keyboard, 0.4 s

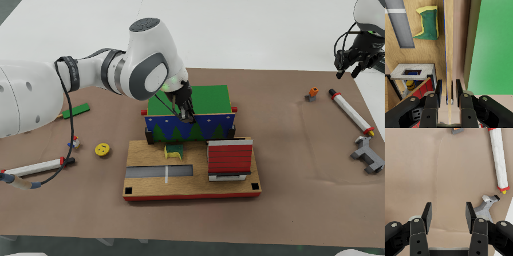R 509 563 608, 0 100 -1, 100 0 4, 48. L 0 633 486, 30 96 0, -2 1 100, 25. Camera 827, 0 82 57, 100 0 0

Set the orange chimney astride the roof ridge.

R> f29 w25 i3 e14 l1 L> a12 r36 s1 x1
